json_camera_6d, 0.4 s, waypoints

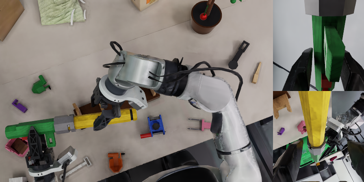R -97 54 702, -47 61 64, 18 77 -61, 61. L -241 89 730, -13 -96 -24, -11 -23 97, 30. Camera 940, 0 -30 -96
{"right": {"position": [-0.097, 0.054, 0.702], "rotation": [0.866, 0.167, 0.472, 0.183, 0.772, -0.609], "gripper": 0.061}, "left": {"position": [-0.241, 0.089, 0.730], "rotation": [0.986, -0.150, 0.073, -0.106, -0.225, 0.969], "gripper": 0.030}}

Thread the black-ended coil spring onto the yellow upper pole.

{"right": {"position": [-0.065, 0.031, 0.691], "rotation": [0.803, 0.268, 0.533, 0.167, 0.757, -0.632], "gripper": 0.061}, "left": {"position": [-0.241, 0.089, 0.730], "rotation": [0.986, -0.149, 0.073, -0.106, -0.225, 0.969], "gripper": 0.000}}
